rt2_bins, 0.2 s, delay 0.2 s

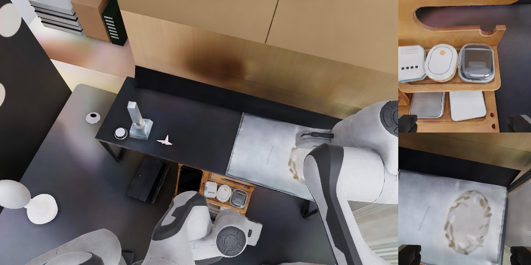R 330 -313 433, 23 -1 -97, -2 -100 0, 78. L 191 -91 134, 37 -7 -93, -24 -97 -3, 77. Camera 8 6 1133, 43 2 -90, 8 -100 1

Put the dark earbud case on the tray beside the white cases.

0 128 128 128 128 128 128 0 128 128 128 129 129 128 0
